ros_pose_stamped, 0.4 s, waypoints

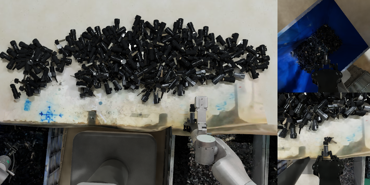R 289 -358 24, 34 0 -94, -1 -100 0, 28. L 155 418 -122, 26 15 -95, 74 -67 9, 23. Camera 299 -151 1292, 8 1 -100, 2 -100 -1
right_pose: {position: {x: 0.2886, y: -0.3576, z: 0.0244}, orientation: {x: 0.985, y: -0.004, z: 0.172, w: 0.000}}
right_gripper: {position: 0.0281}
left_pose: {position: {x: 0.1549, y: 0.4178, z: -0.1216}, orientation: {x: -0.900, y: -0.408, z: -0.151, w: 0.016}}
left_gripper: {position: 0.0232}

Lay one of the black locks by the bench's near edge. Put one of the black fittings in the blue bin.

right_pose: {position: {x: 0.2883, y: -0.3580, z: 0.0209}, orientation: {x: 0.985, y: -0.004, z: 0.172, w: 0.001}}
right_gripper: {position: 0.0000}
left_pose: {position: {x: 0.1471, y: 0.4164, z: -0.1428}, orientation: {x: -0.902, y: -0.404, z: -0.150, w: 0.020}}
left_gripper: {position: 0.0000}
